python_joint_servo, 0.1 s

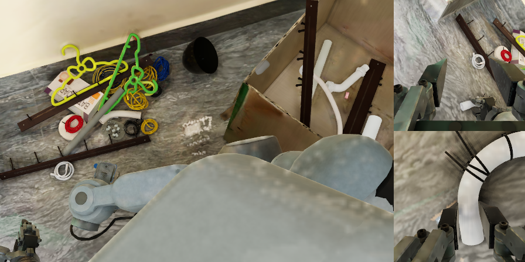R joints -39 82 -30 68 109 24 67, 422 -15 15, 23 -7 -97, -86 -48 -17, 23. L joints 62 -39 12 -123 -93 -6 -54, 427 158 258, 69 -13 -71, 33 -82 47, 47. Camera 58 -1 1202, 25 -27 -93, -72 -69 0
right.servo_j([-0.688, 1.435, -0.515, 1.179, 1.906, 0.424, 1.166])
right.gripper.move(0.023)
left.servo_j([1.083, -0.684, 0.216, -2.148, -1.618, -0.099, -0.940])
left.gripper.move(0.047)

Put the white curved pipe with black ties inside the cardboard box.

right.servo_j([-0.686, 1.430, -0.515, 1.204, 1.900, 0.433, 1.191])
right.gripper.move(0.000)
left.gripper.move(0.046)
